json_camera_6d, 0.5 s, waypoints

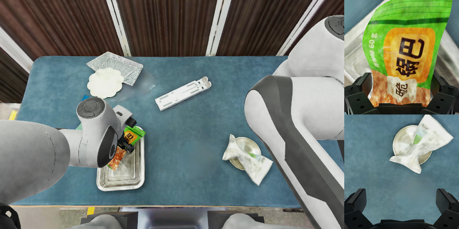R 248 7 583, 1 38 92, 1 92 -38, 85. L -202 119 814, 1 42 91, 82 51 -24, 71. Camera 852, -1 -40 -92
{"right": {"position": [0.248, 0.007, 0.583], "rotation": [1.000, -0.008, -0.002, 0.007, 0.924, -0.383], "gripper": 0.085}, "left": {"position": [-0.202, 0.119, 0.814], "rotation": [0.567, -0.749, 0.342, 0.824, 0.512, -0.243], "gripper": 0.071}}

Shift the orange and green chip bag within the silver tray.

{"right": {"position": [0.253, 0.019, 0.601], "rotation": [1.000, 0.025, -0.005, -0.025, 0.918, -0.395], "gripper": 0.085}, "left": {"position": [-0.203, 0.108, 0.819], "rotation": [0.762, -0.595, 0.255, 0.647, 0.691, -0.322], "gripper": 0.071}}
